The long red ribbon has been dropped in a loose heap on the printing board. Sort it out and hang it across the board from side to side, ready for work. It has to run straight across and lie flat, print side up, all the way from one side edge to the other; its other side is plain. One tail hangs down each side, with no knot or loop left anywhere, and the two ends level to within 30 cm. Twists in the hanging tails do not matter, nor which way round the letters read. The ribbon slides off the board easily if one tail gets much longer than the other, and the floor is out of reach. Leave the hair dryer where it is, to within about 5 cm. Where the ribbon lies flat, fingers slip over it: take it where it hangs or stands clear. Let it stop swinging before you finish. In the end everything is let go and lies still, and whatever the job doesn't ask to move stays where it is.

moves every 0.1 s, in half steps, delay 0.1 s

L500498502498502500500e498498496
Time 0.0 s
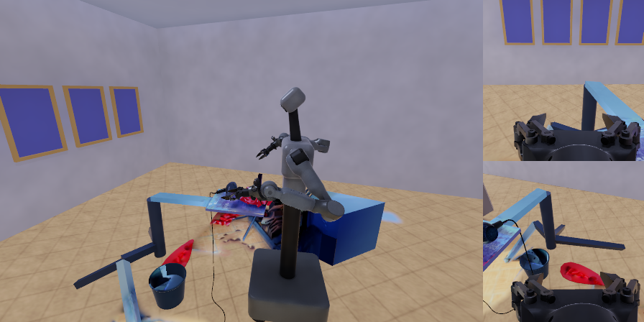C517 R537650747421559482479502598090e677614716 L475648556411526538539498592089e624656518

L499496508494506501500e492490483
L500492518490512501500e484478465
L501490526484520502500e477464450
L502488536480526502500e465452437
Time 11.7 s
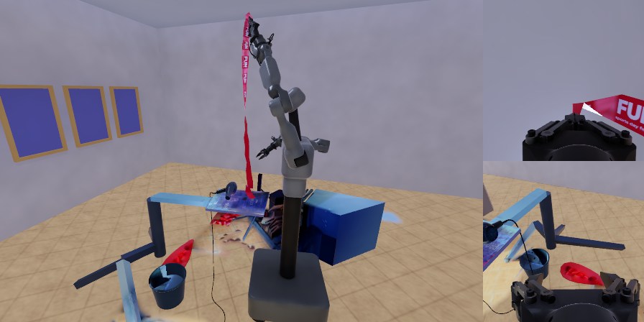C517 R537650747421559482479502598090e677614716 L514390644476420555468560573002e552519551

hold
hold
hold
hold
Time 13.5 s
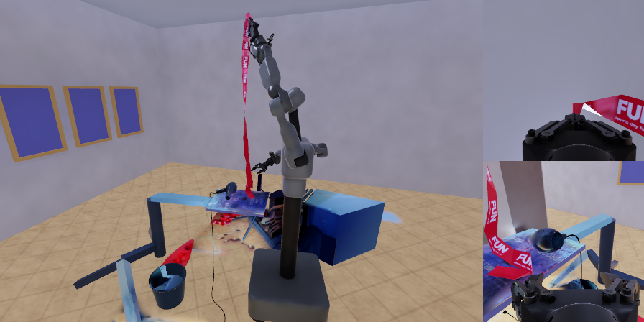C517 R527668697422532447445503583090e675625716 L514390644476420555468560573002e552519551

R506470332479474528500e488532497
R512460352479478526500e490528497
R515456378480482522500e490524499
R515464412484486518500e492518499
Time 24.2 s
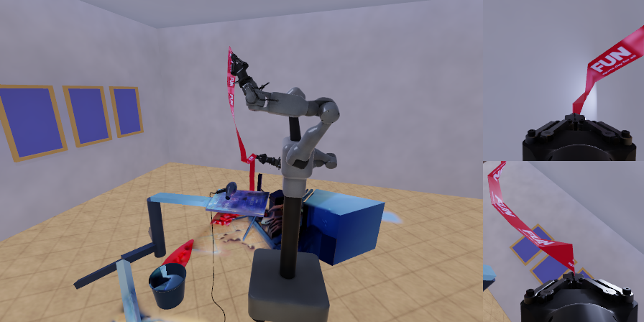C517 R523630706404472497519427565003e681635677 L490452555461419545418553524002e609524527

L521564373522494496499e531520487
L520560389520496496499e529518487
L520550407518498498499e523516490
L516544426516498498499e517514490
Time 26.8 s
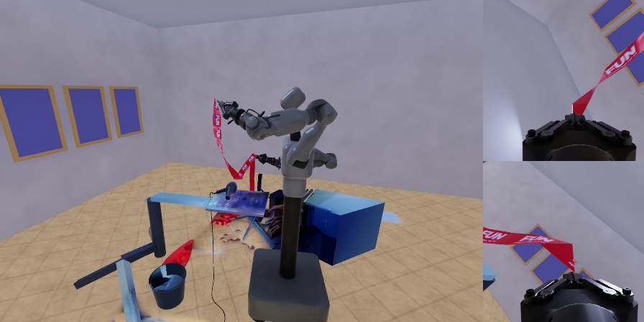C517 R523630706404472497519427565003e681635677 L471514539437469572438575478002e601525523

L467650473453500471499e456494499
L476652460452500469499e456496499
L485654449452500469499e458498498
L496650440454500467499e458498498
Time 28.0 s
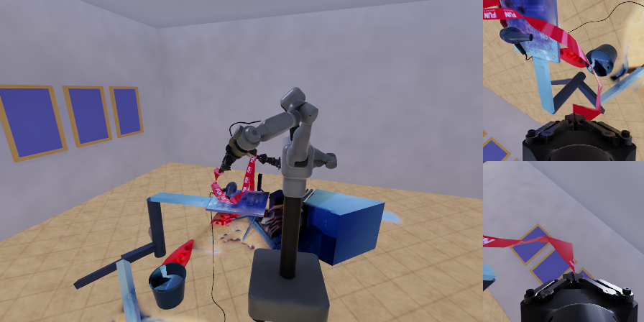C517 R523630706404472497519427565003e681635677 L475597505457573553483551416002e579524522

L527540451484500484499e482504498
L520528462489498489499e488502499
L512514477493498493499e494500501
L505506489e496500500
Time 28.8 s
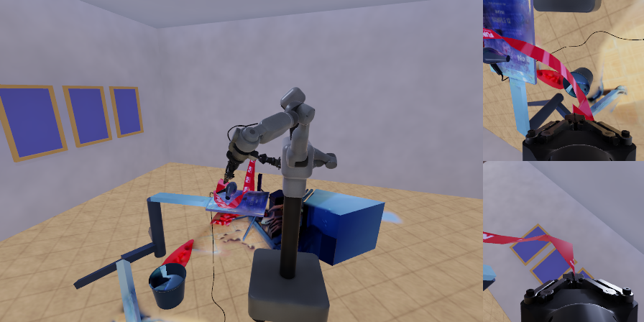C517 R523630706404472497519427565003e681635677 L481605495466583544489543410002e575525521

hold
hold
hold
hold
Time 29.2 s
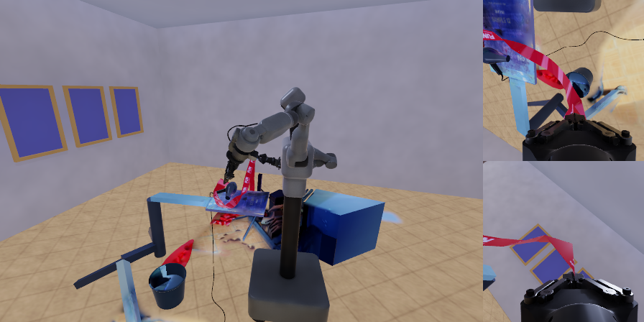C517 R523630706404472497519427565003e681635677 L481605495466583544489543410002e575525521

hold
hold
hold
hold
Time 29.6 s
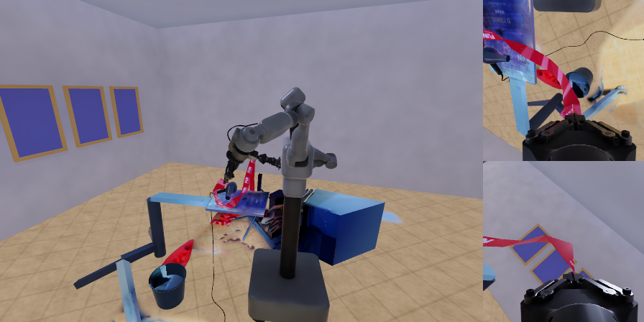C517 R523630706404472497519427565003e681635677 L481605495466583544489543410002e575525521

hold
hold
hold
hold
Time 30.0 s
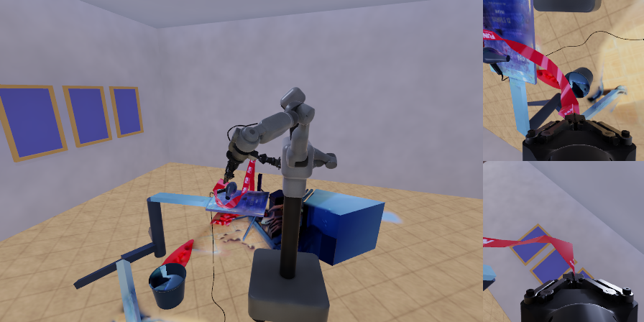C517 R523630706404472497519427565003e681635677 L481605496466583544489543410002e575525521

hold
hold
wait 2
R497502490502498500499 L497502488498500504499
R496504478502494498499 L493502477499498508499
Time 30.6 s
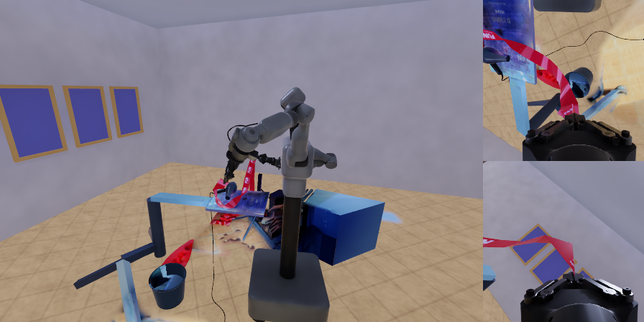C517 R523631706404472497519426565003e681635678 L481605495466583544488543410002e575525521

R493504473502492498499e508476553 L495504468499496510499
R493504471502492500499e507470570 L494506466499496508499e494504497
R492510463502490498499 L495504468499496508499e490502499
R492510465502490498499 L496508466499496508499
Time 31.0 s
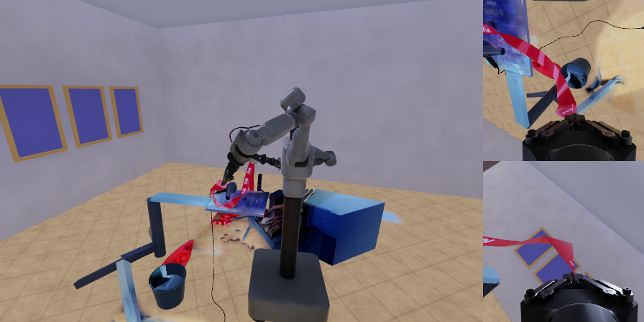C517 R522631701404473493516425564003e682632685 L479605490460581543487541410002e576527519

R495506468502492498499e500476558 L494506466499496508499
R495502476502494500499e499472566 L497506474501496506499
R494508466502490498499 L495502474499496506499
R493508469502490498499 L495504470499496508499
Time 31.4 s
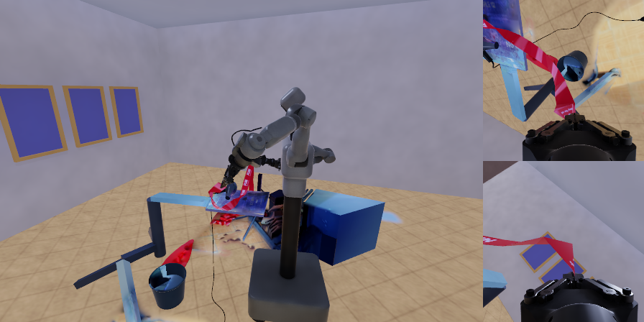C517 R521632696404474488513424564003e682629694 L478606485455579542487540409002e576528517

R493508469502492498499e494492535 L495506468499496510499
R493506471502492498499e492492537 L494506466499496510499
R494506466502490498499 L494504466499496508499e503510488
R495506468502492498499 L494504466499496508499e501512488
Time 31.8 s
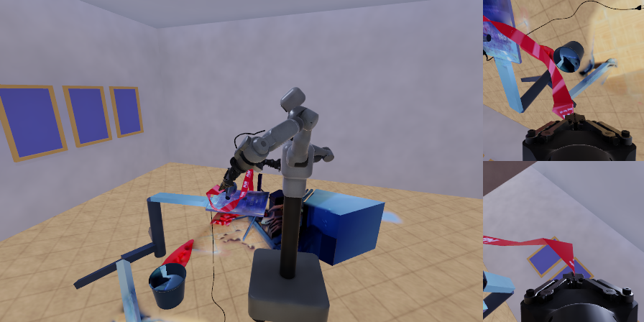C517 R520634691405475483508423564003e680628699 L476606479449576540487539409002e578531514

R495504468502492500499 L494506466499496508499
R495502474502494500499e491496531 L497506474501496506499
R493502477502494500499e490494535 L497504474499496506499
R495506468502492498499 L495504470499496508499
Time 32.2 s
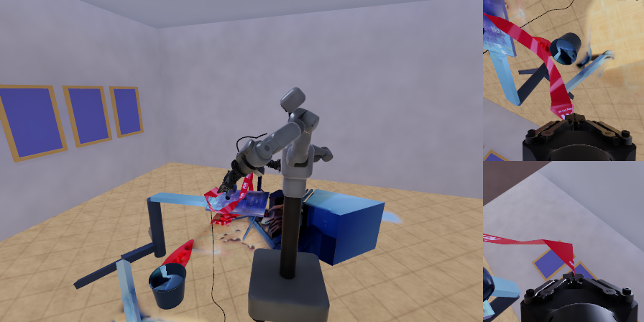C517 R519635687405476479506422563003e679628703 L475607474444573539487538408002e578533511

R495504468502492498499 L495506468499496508499
R495502468502492500499 L495506468499496508499
R493502471502492500499 L493504469499496510499
R493504471502492500499e485504532 L494506466499494510499
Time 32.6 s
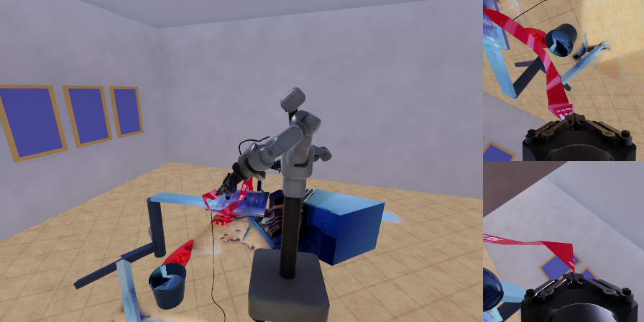C517 R518636681406478474502421562003e678629706 L474607469439570537486536408002e579536508

R493504471502492500499e483502534 L494506466499494508499
R495504474502492500499 L495504474499496506499e516522478
R495504474502492498499 L495504474499498506499e516524478
R495506472502492498499 L493500475501498510499
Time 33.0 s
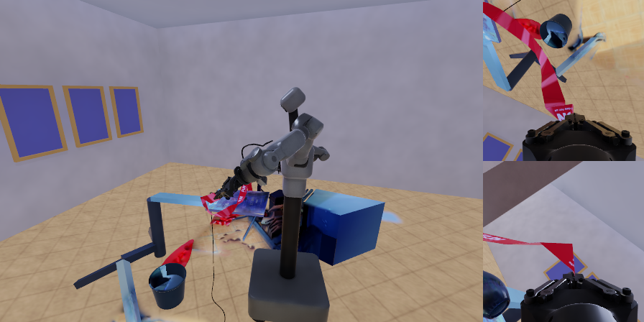C517 R516637676407478469498420560003e675630711 L472608463434567534487535407002e581539504

R495504470502492500499 L493502471499496510499
R493504471502492500499 L495506468499496508499
R493504471502492500499 L495506468499496508499
R495504470502492500499 L495506468499496510499
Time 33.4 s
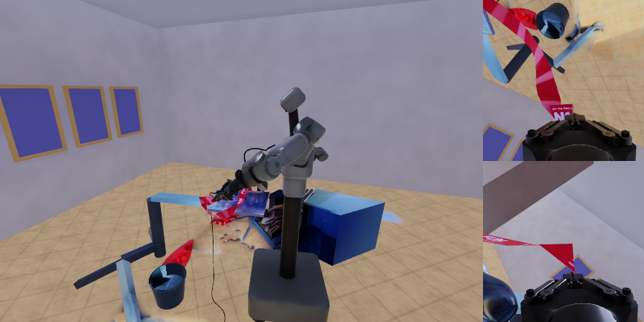C517 R515638671409480464495420559003e673631713 L471608458429562533487534407002e582543501

R495506470502492498499 L495504468499496510499
R495504476 L495506474501496506499
R495500476502494500499 L495504474501496506499
R495502472502494500499 L495504470499496508499
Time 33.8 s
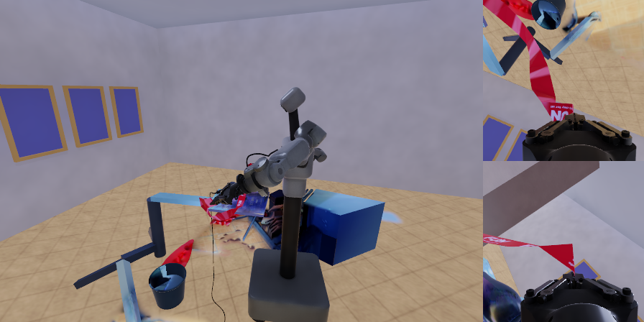C517 R515639666410481460491419558003e671634715 L469609453425558531487533407002e583547498

R493504471502492500499 L494506466499496508499
R495502468502492500499 L494506466499496508499
R493504471502492500499 L493504469499496508499
R495504470502492500499 L495504468499496508499
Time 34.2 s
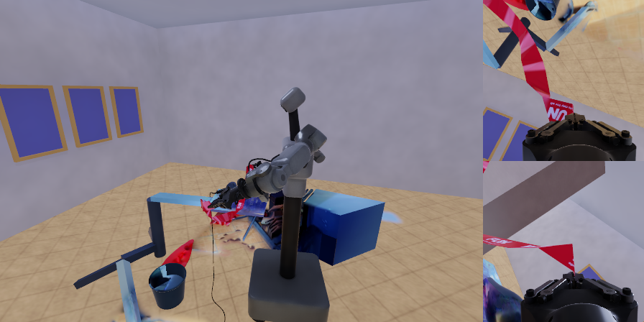C517 R513640661412482456488418556003e668636717 L468609447421554529487532406002e583551495

R495504472502492500499 L495506468499496508499e508528483
R495502476502494500499 L495506474499496508499e508526485
R496502478502494500499 L494502479499496508499
R496504478 L496502478499496506499
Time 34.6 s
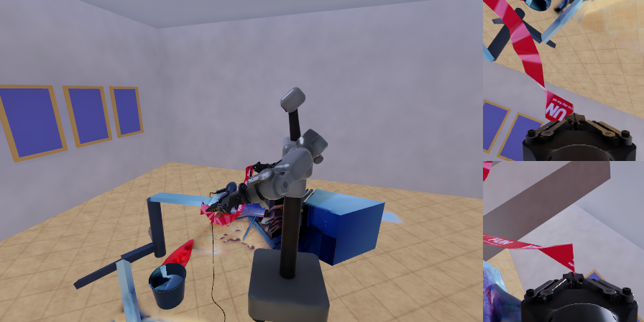C517 R513641657414483452486418555003e666639719 L467610442418550527488531406002e583556493

R496504480502496498499 L498506478500496504499
R496502482502496498499 L496506480500498504499
R498498484502494500499 L496504482501498506499
R498500484 L497502486
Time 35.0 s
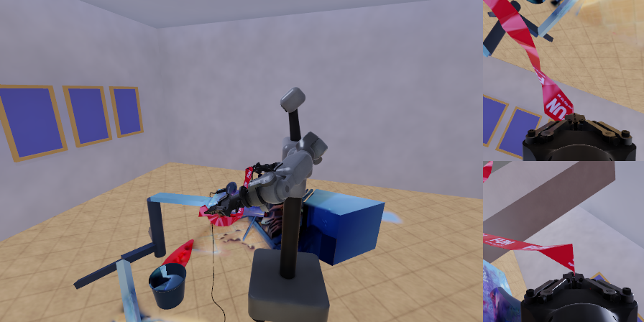C517 R512642653415485449483417553003e663641720 L466610438415546525488530405002e583559491

R497502486e493514495 L499502486498498504499
R497502486500496500499 L499504486
R497500490 L497506488500498502499
R499502490 L497504490500498502499
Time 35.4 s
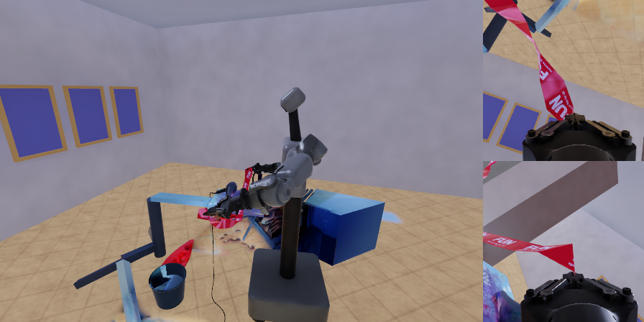C517 R511642651416485447482417552003e662643720 L465610435414544524488529405002e582561490

R499502488502496500499 L497502490
R497502490 L497502490500498504499
R497500490e500514484 L499504490
R499502490500498498499e504516479 L499506490500498504499
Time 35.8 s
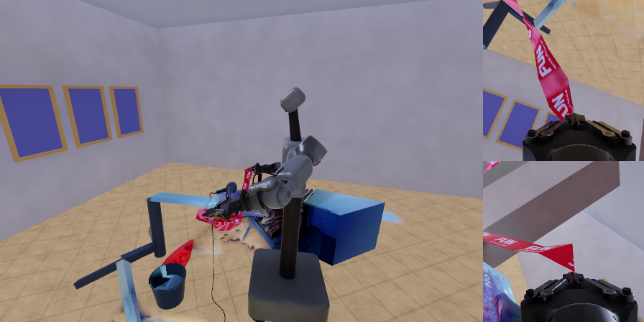C517 R511642649417485446481416551003e661644720 L465610434413542523489529405002e582563490

R497500492 L499506490
R497498492500498500499 L499506490
R499500490 L499504488498500502499
R499500490502496500499 L497504490
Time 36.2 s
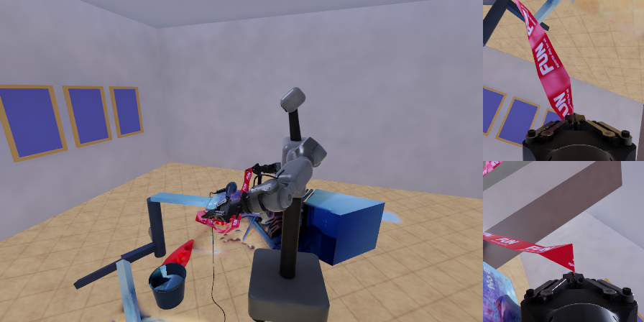C517 R511643647418486445480416551003e661646718 L465611432412541523489529405002e582565489

R499502492 L497504494500498502499
R500500496e502512484
Re504510481
R496498502
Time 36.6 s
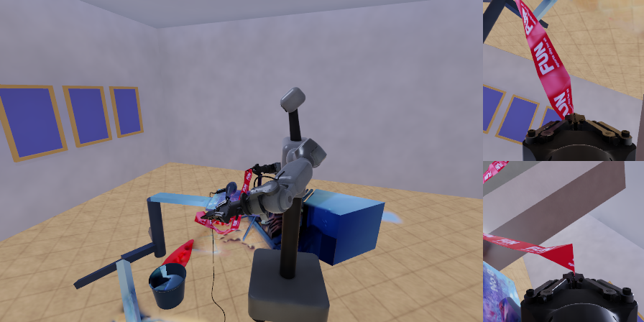C517 R511643646419487443479416550003e660647717 L464611431411540522489529405002e581566488

hold
hold
hold
hold
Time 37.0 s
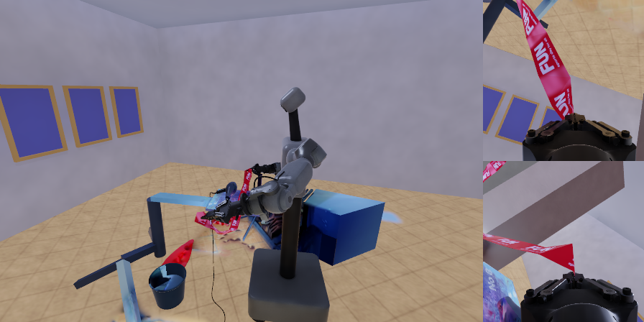C517 R510643646419487443479416550003e661648716 L464611431411540522489529405002e581566488

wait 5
L502514496e498508498
L503554490504496496499e495524492
L508614483509492489499e490546485
L513674487514490480499e484570480
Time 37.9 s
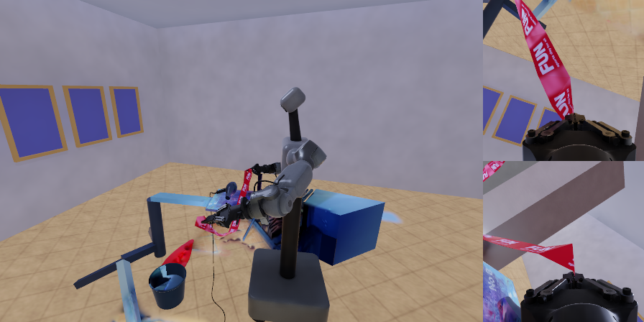C517 R510643646419487443479416550003e661648716 L464618429411541521492530405002e581570487

L515724494516490476499e480592478
L519760512517490472499e474610481
L527796541519492468499e469624489
L530814577518494464499e462634500
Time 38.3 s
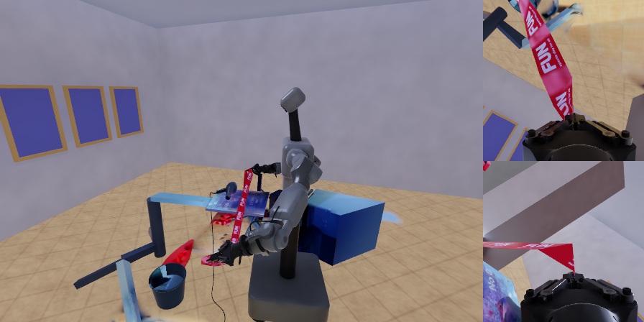C517 R510643646419487443479416550003e661648716 L468665430418554520505541409002e576588484

L534824617518500460499e455640513
L521688582510502477499e471584511
L525686600509504475499e470586521
L535734641507510467499e456612537
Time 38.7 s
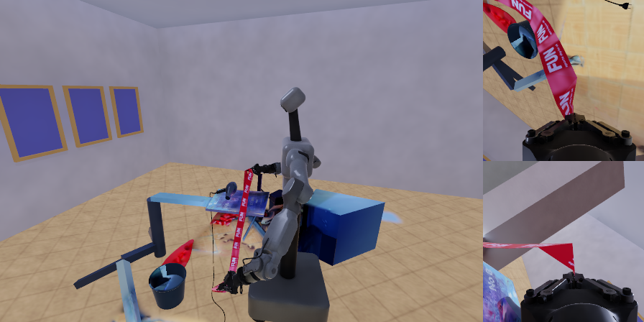C517 R510643646419487443479416550003e661648716 L473718448432569525515547413002e569612486

L527690642511512475499e463592532
L526662646508512477499e464582540
L535682661501516474499e456594557
L528650666508518479499e463582550
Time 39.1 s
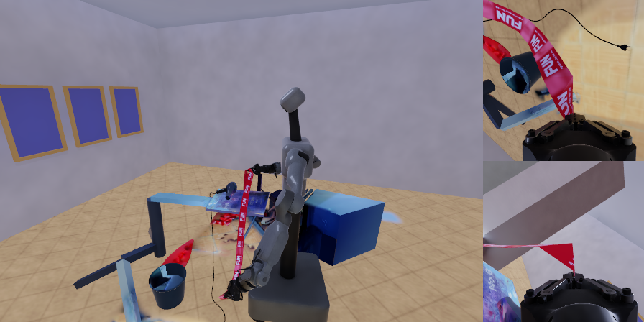C517 R510643646419487443479416550003e661648716 L480757476449579532518547414002e562629493

L527624658504520481499e465570554
L533630657496522480499e459572567
L542650749506532477499e447590592
L537616721502532482499e453572589
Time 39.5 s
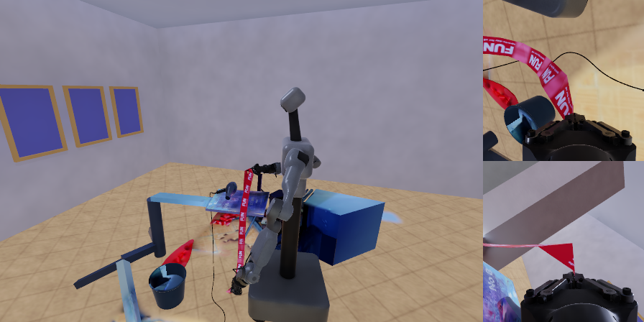C517 R510643646419487443479416550003e661648716 L487787515467585542511547413002e553646506

L527582664497528488499e462554578
L523560638497524492499e471540565
L515540601497518494499e479528550
L508522555498510498499e487516530
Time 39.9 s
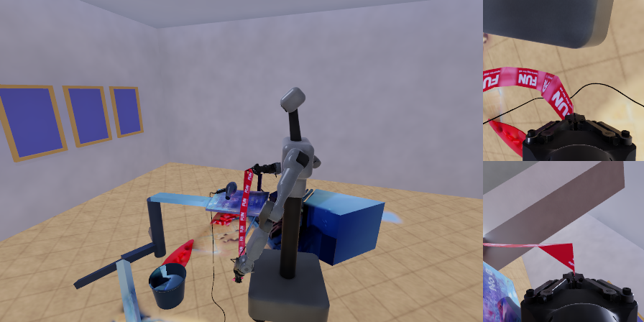C517 R510643646419487443479416550003e661648716 L492803549483587546498546411002e546657521

L502508518e495506511
hold
hold
hold
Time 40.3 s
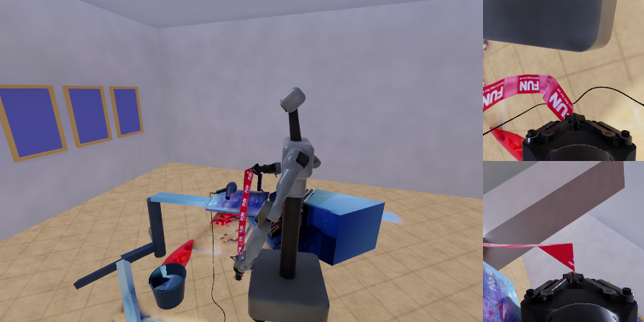C517 R510643646419487443479416550003e661648716 L493805554484588546496546411002e545659524

hold
hold
hold
hold
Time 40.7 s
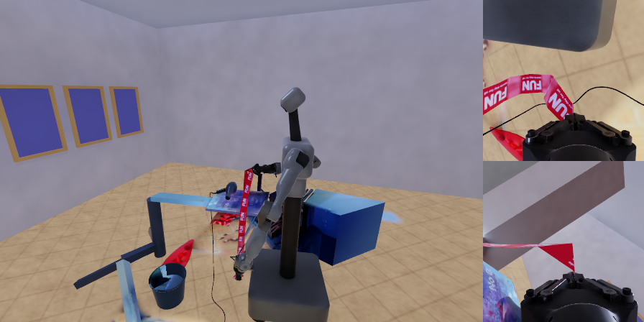C517 R510643646419487443479416550003e661648716 L493805554484588546496546411002e545659524

hold
hold
hold
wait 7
R500516522498508496499e515490490
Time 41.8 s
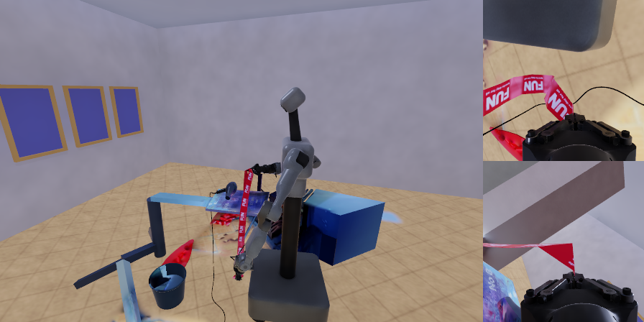C517 R510643646419487443479416550003e662647715 L493805554484588546496546411002e545659524

R504558576497526488499e547464469
R521614641500546478499e583428445
R553646675505556469499e596400434
R580640669509552469499e586390435
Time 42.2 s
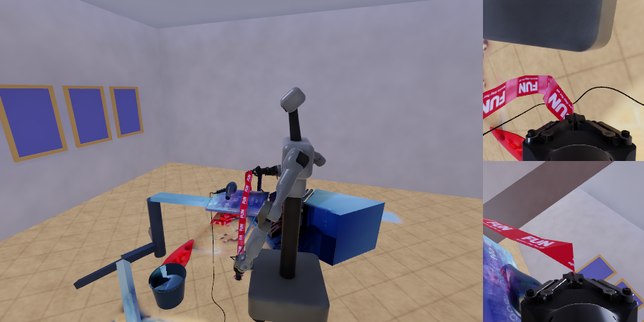C517 R511652660410491458483418554003e668642711 L493805554484588546496546411002e545659524

R573598617510534477499e555416454
R540548554505516487499e524458477
R512512515502504496499
hold
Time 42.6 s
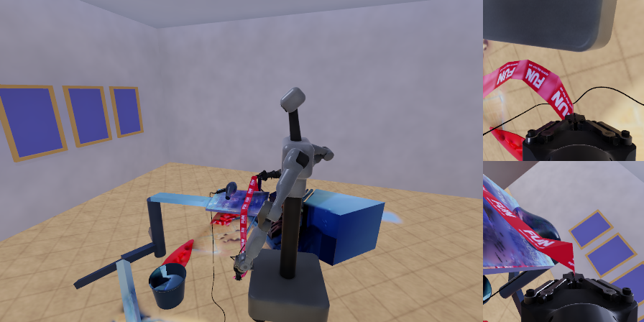C517 R523672683402507481484418554003e680626702 L493805554484588546496546411002e545659524

hold
hold
hold
hold
